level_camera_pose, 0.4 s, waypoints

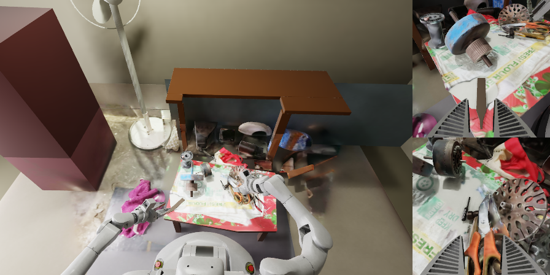R 207 1233 672, -25 86 44, 87 0 50, 62. L -240 1240 544, 52 67 54, 72 0 -70, 41. Camera 1337, 0 75 66, 100 0 0
R552808418475586544587500550062 L440810386552567554572500430041

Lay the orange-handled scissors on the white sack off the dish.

R548812424474586543586500552054 L440810386552567553572500430042
